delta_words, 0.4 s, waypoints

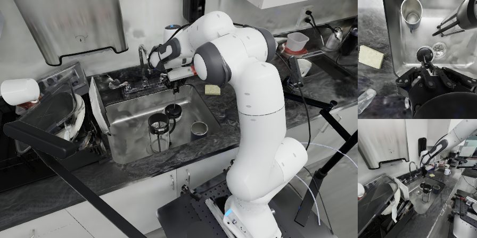R -20 796 905, 4 100 -1, -93 4 -37, 21. Camera 863, 0 75 66, 100 0 0

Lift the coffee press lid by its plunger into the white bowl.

R left 3 down 15 ccw 1 tipleft 2 close 21
